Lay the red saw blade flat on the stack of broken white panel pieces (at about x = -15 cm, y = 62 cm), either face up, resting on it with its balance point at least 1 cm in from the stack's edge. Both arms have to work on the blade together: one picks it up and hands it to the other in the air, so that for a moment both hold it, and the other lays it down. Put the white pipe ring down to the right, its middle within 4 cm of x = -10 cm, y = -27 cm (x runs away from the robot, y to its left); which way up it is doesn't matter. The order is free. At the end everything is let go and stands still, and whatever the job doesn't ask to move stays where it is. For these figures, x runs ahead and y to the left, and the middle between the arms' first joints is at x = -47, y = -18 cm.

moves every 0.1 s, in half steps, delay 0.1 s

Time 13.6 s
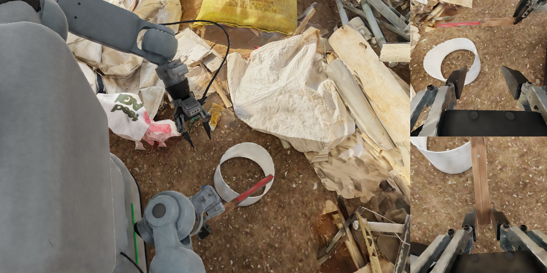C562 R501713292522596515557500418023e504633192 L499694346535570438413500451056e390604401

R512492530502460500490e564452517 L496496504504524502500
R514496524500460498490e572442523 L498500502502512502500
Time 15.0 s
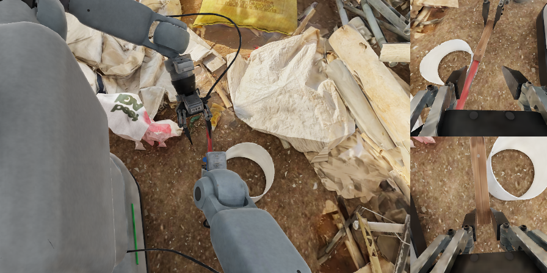C562 R507709312498596528600500506023e539592218 L498693347526572435407500463056e397602405

R512498512498480498490e517436556
R514498510498478498490
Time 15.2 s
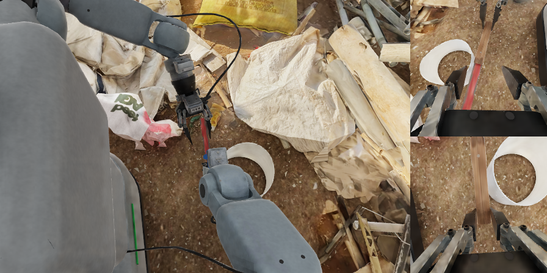C562 R507709313496596527599501514023e541587223 L498693347526572435407500463056e397602405

R514498512500478498490
R514498508500486498490e505452544
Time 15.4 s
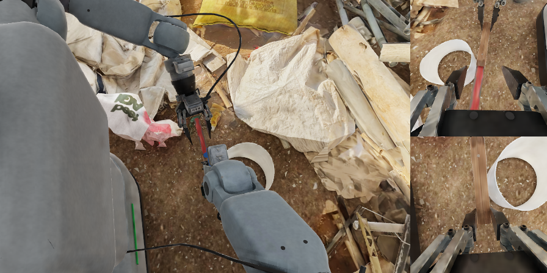C562 R508708314494596527598500522023e542582227 L498693347526572435407500463056e397602405

R512498508500486500490e503448550
R512498510500480498490
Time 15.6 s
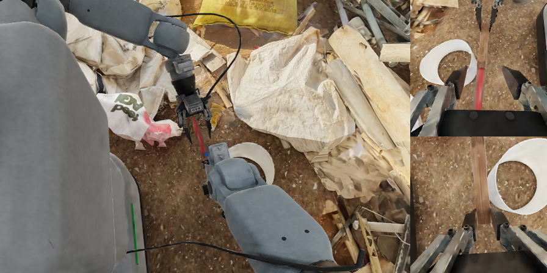C562 R508708316492596527596501527023e542578231 L498693347526572435407500463056e397602405

R516500510498480498490
R510498506498490498490
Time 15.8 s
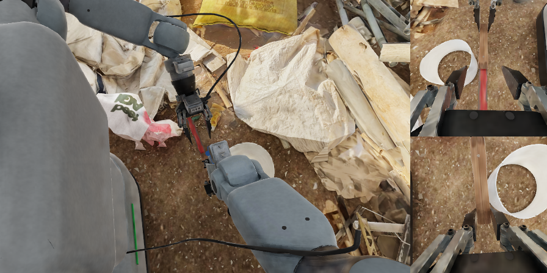C562 R509708317490596526594500534023e542575235 L498693347526572435407500463056e397602405

R510498502
R504500498
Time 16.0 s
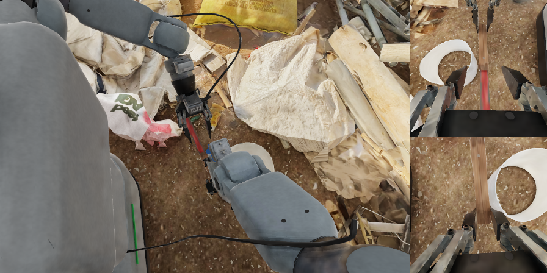C562 R510708318490596526593500536023e542574237 L498693347526572435407500463056e397602405

hold
hold
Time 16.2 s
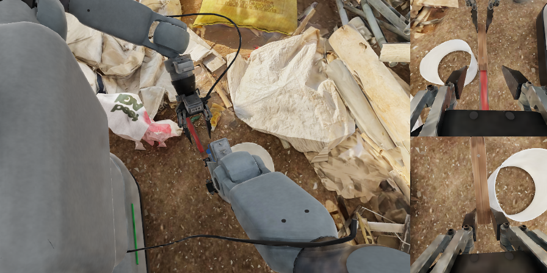C562 R510708317490596525593500536023e542574237 L498693347526572435407500463056e397602405

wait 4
L504518490
L508536478
L512542476
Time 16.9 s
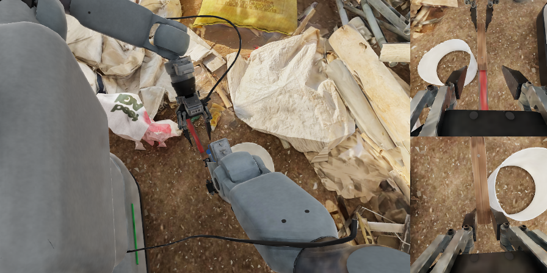C562 R510708317491596525593500536023e542574237 L498696346526572435407500463056e397604405

L512534480
L512528486
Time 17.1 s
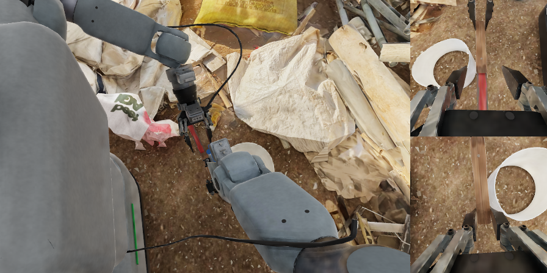C562 R510708317491596525593500536023e542574237 L499700343525572435407500463056e398608403

L510518492
L508514494
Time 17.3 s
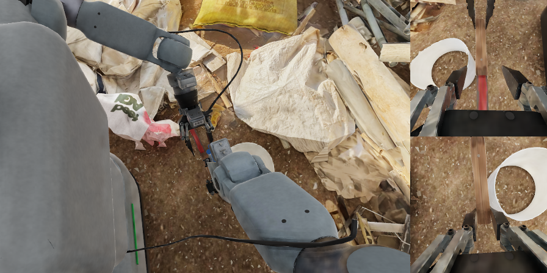C562 R510708317491596525593500536023e542574237 L500702341525572435407500463056e399611402

L508514496502502498500
L506514494
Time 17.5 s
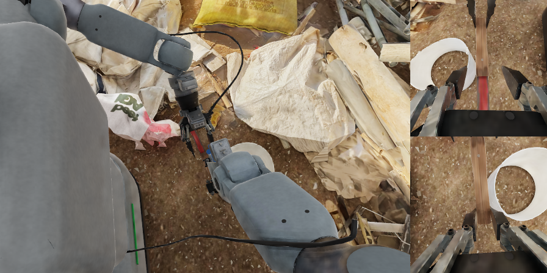C562 R510708317491596525593500536023e542574237 L500704341525572435407500463056e399612402

L508512494
L506512494
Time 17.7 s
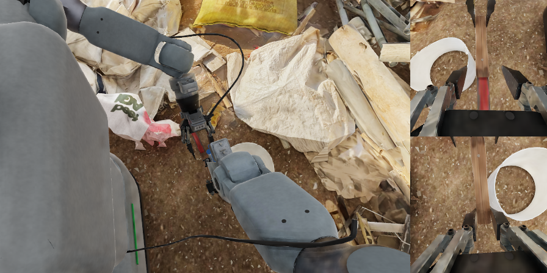C562 R510708317491596525593500536023e542574237 L500705340525572435407500464056e400614401

L506512496
L506508498
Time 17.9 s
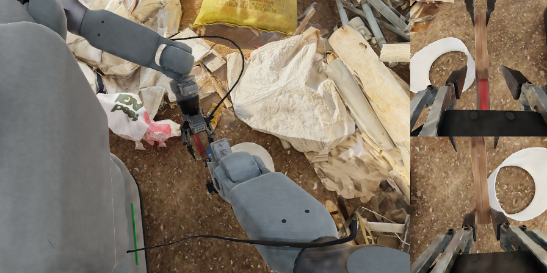C562 R510708317491596525593500536023e542574237 L500707339525572435407500464056e400615400

L506502500500500498460
L506500502500500498460
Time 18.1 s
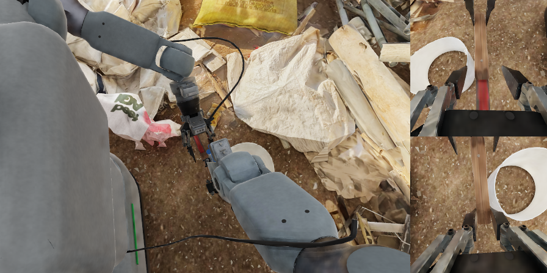C562 R510708317491596525593500536023e542574237 L501707339525572435407500464047e400616400

L506500502500498500460
L504500502500500500472
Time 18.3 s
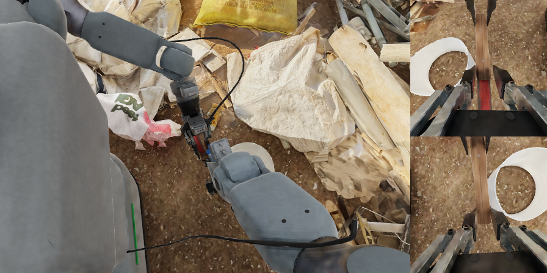C562 R509708317490596525593500536023e542574237 L501707339526571435407501464026e400616400

R504500502 L502500502500500500477
R504500502 L502500502502500500477
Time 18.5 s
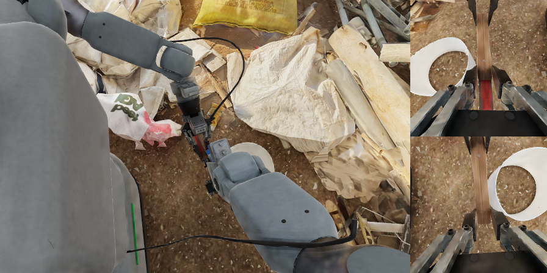C562 R509708317490596525593500536023e542574237 L501707339526571435407500464023e400616400

L502500500502500500477
L500500500
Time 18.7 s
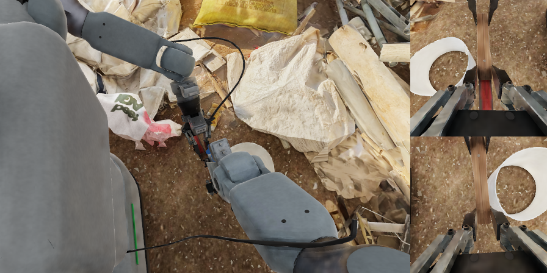C562 R510708317490596525593500536023e542574237 L501707339526572435407501464023e400616400

hold
hold
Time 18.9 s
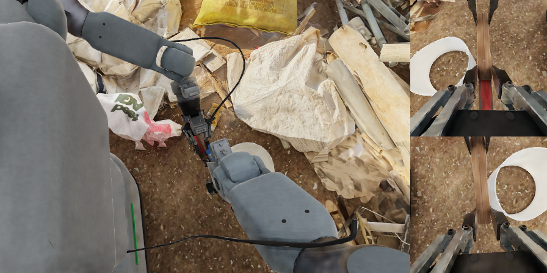C562 R510708317490596525593500536023e542574237 L501707339526572435407501464023e400616400

hold
R500500500500500500533
R500500500500500500533
R500498500500500500529
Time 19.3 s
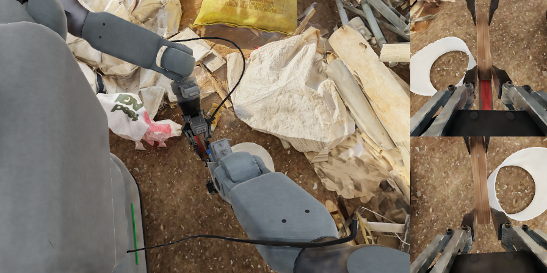C562 R510708317491596525593500536035e542573237 L501707339526572435407501464023e400616400

R498500500500498500511
R496500500
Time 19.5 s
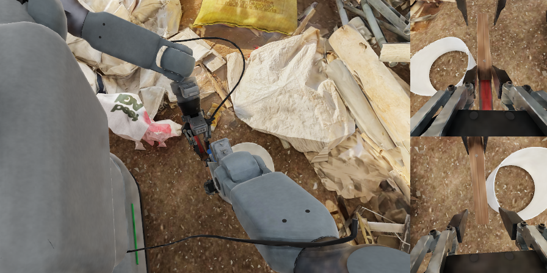C562 R511708317491596525593499536055e542573237 L501707339526572435407501464023e400616400

R496500500
hold
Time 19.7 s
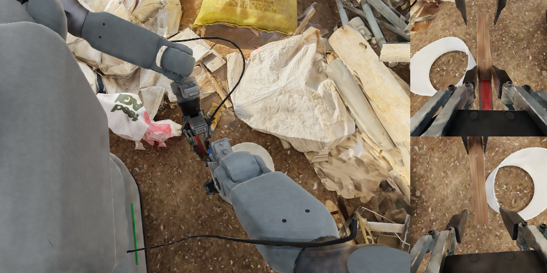C562 R510708317491596525593499537055e542573237 L501707339526572435407501464023e400616400

hold
L490498528498494500490
L481498558498486500490
L483504556502488500490
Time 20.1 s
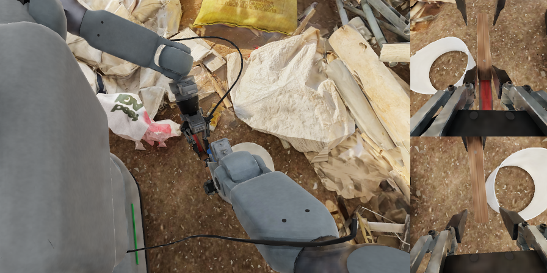C562 R510708317491596525593499537055e542573237 L499707343528571436408500460023e398613401

L485504556502484500490
L487500564500476500490
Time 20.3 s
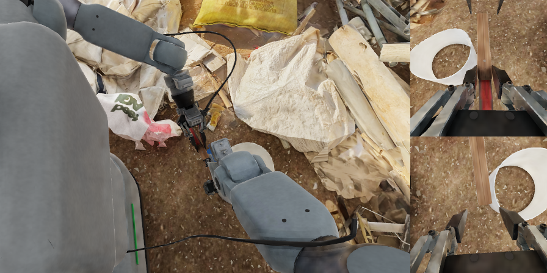C562 R510708317491596525593500537055e542573237 L498707347530571437410501457023e396610401

L483504568502474502490
L483504568500470500490
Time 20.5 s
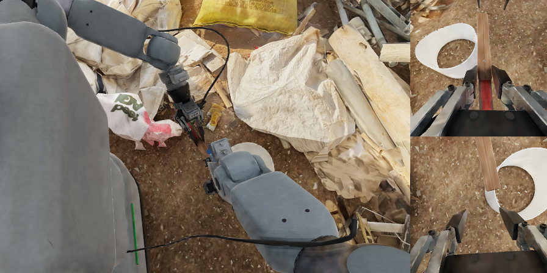C562 R510708317491596525593500537055e542573237 L496707355537572441415500448023e391606401

L487500572500464500490
R502508510502510504500 L485502578500462500490
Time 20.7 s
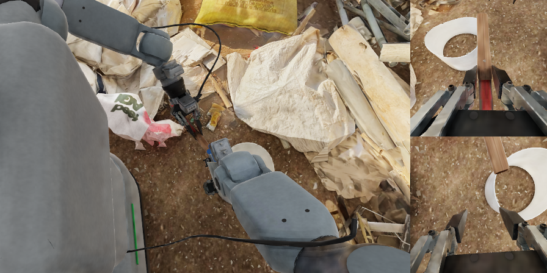C562 R510708317491596525593500537055e542573237 L496707360542571444420500440023e388604400

R502516520504518508500 L485502578500462500490
R508526532508528510500e498542494 L485502578500460500490
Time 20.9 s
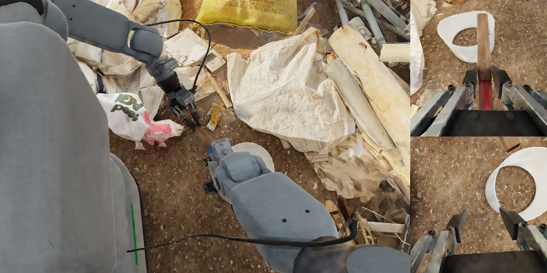C562 R510709318490596526594501533055e542575237 L494707367549571450428500430023e383602397

R512530540508532510500 L485502580502460500490
R514532540508534510500 L485500578502460500490
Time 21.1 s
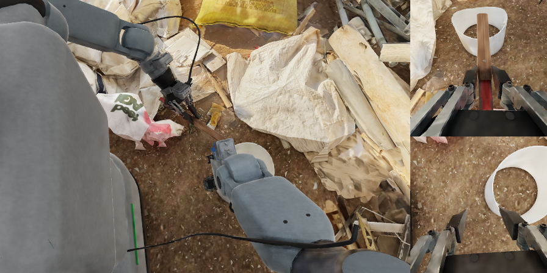C562 R510712322489595530598505521055e542581236 L492707376557571459441500419023e377602392

R511532544510534510500 L485500578500460500490
R512534540510534510500 L485498576500462500490
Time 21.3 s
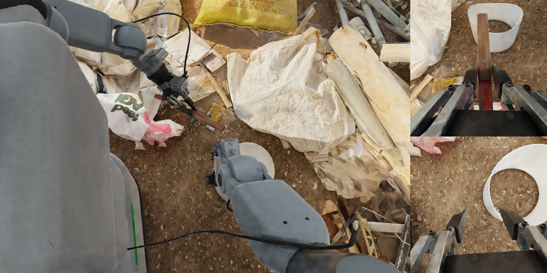C562 R511715327489593535599508510055e541586235 L491707384562571467453500412023e373602387

R510532540510534508500 L485500580500460500490
R510528534510528506500 L485500580500460500490
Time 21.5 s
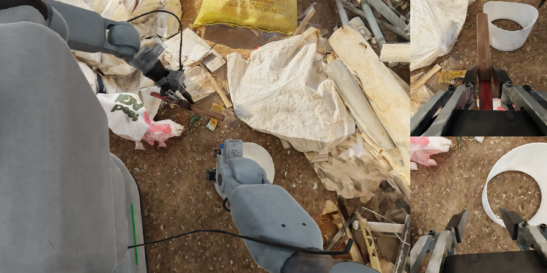C562 R511718330490592538599510501055e540591234 L490707389565572474462500407023e370603384

R508522528508522506500e484558480 L483500580500460500490
R508514514504514504500e488540482 L485498580502460500490
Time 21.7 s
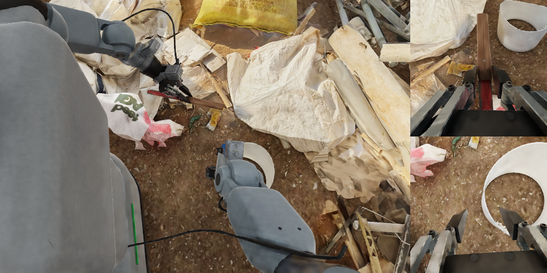C562 R512720333492590542599512493055e539596233 L488707397568572483476500403023e367604380

R506506504502506502500 L485500578502462500490
R504500500 L487500576500462498490
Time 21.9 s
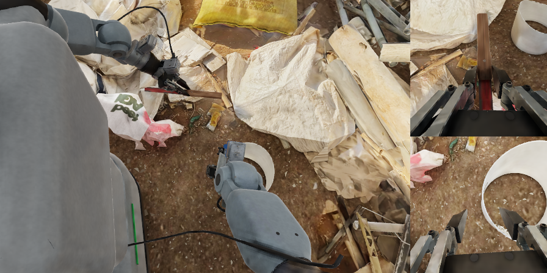C562 R512722334492590544599514489055e538599232 L486708404569572493489500401023e366605376

R504500500 L489500580500460498490
L493500552500476500490
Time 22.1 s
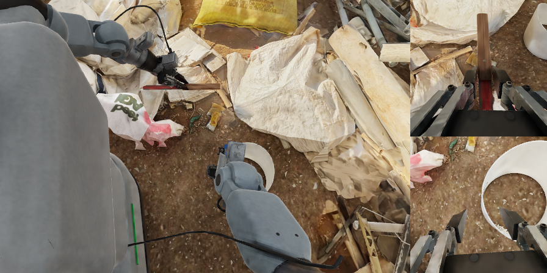C562 R512722334492590544598514489055e538599231 L485708412569572502503500400023e364607373

L495500550502478498490
L493502566502468498490
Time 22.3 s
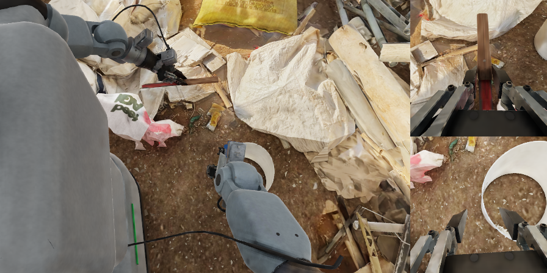C562 R512721335492590544598514489055e538599231 L484708417569572509513500401023e364610370

L493504550500476500490
L497502550500476498490
